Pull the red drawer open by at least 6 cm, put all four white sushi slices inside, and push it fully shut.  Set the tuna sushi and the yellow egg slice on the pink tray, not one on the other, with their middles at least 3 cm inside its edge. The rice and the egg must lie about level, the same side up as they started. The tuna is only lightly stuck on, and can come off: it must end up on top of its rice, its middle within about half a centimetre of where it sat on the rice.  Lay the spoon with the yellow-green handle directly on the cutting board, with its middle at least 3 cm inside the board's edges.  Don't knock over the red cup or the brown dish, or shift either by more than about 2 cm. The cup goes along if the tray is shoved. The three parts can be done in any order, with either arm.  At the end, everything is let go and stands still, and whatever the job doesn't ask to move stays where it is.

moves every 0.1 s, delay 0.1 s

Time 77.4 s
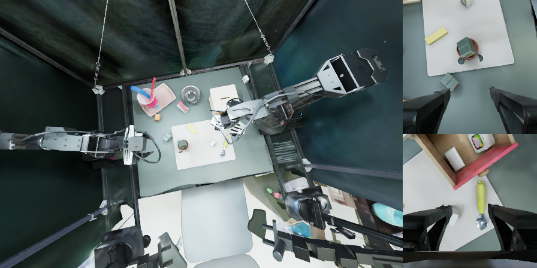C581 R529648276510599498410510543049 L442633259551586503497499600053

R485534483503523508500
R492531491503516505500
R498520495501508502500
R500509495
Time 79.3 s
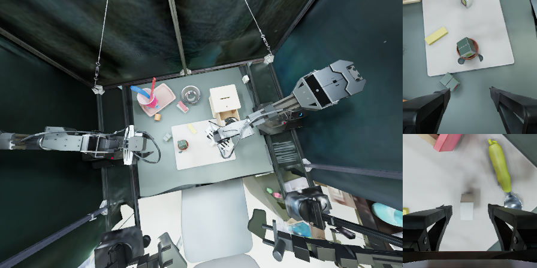C581 R518664265501600500427501568049 L442633259551586503497499600053

R491518495
R495514498
R497512499
R499509500
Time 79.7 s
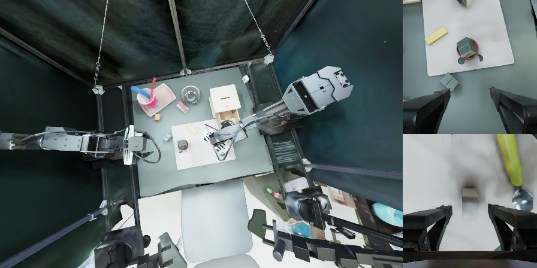C581 R515669264500600500427500569049 L442633259551586503497499600053

R501506500
R501502501
R501502501
R501502501
R501502501
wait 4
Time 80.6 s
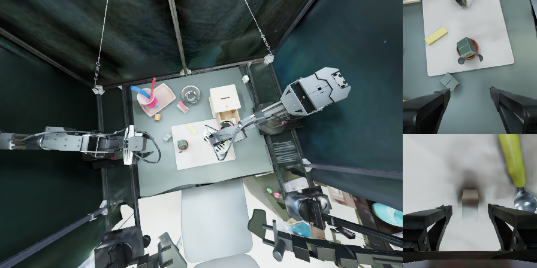C581 R515670264500600500427500569049 L442633259551586503497499600053

R500501500501500500460
R500501500501500500460
R500500499500500500473
R500499499500500500489
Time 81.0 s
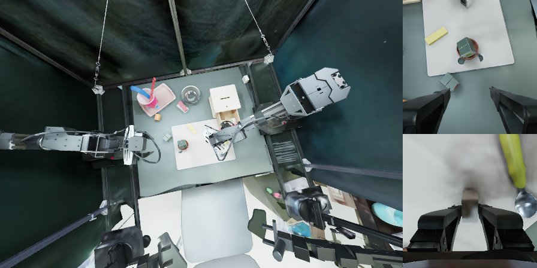C581 R515671264500600501427500569020 L442633259551586503497499600053

R500499500500500500489
R500499500500500500489
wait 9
R498488499
R496476499
R495458502499495501490
